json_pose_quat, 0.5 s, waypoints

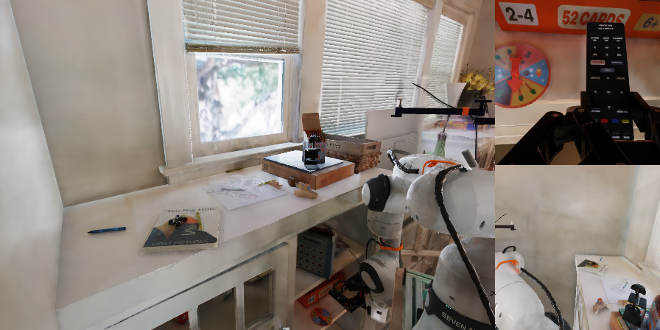R 256 -453 -607, 56 -33 -76, -42 -90 8, 44. Camera 136 528 332, 54 -79 -29, -83 -56 -2
{"arm": {"position": [0.256, -0.453, -0.607], "rotation": [0.111, 0.919, -0.192, 0.325], "gripper": 0.044}}

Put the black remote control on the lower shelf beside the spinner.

{"arm": {"position": [0.277, -0.448, -0.608], "rotation": [0.089, 0.905, -0.254, 0.330], "gripper": 0.004}}
